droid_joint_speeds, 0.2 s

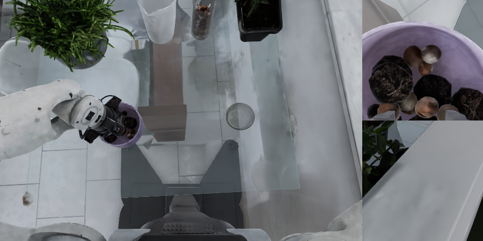R joints -13 -28 61 -45 10 37 80, 563 -500 409, 72 41 -56, 50 -87 1, 80. L joints 135 29 -116 -124 -17 13 -55, 307 227 133, 1 -9 -100, -84 54 -5, 30. Camera 157 12 855, 22 0 -97, 0 -100 0

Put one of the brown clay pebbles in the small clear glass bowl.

[0.00, 0.00, 0.00, 0.00, 0.00, 0.00, 0.00, 0.00, 0.10, 0.03, 0.08, 0.00, 0.38, -0.57, 0.11, 0.63]
